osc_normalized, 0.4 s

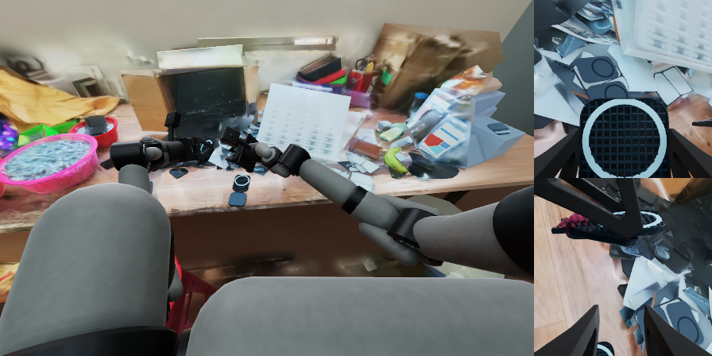R 573 181 145, 44 78 -44, 88 -26 41, 30. L 595 270 159, 72 -55 -42, -39 -83 41, 59. Base. Camera 64 61 562, 70 0 -72, 0 -100 0

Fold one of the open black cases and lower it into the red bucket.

[-0.063, -0.103, -0.069, -0.027, 0.112, -0.178, -1.00, -0.233, 0.187, -0.075, 0.025, 0.036, 0.074, 0.62, 0.000, 0.000, 0.000]
